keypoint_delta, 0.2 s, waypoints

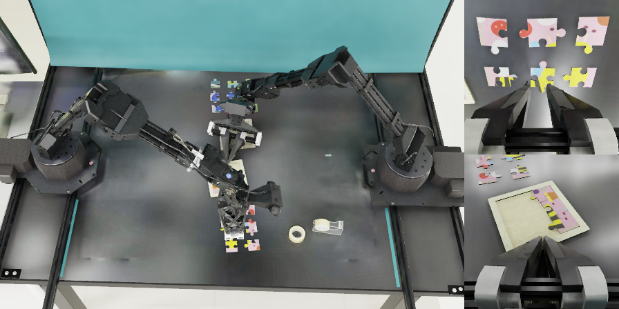R -6 1239 815, -24 41 -88, -97 -1 26, 0. L 1 1223 609, -3 100 2, 8 2 -100, 17. Camera 1254, 0 83 56, 100 0 0

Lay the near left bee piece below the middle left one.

R503506501501505502501506502 L493484594505500502503501493
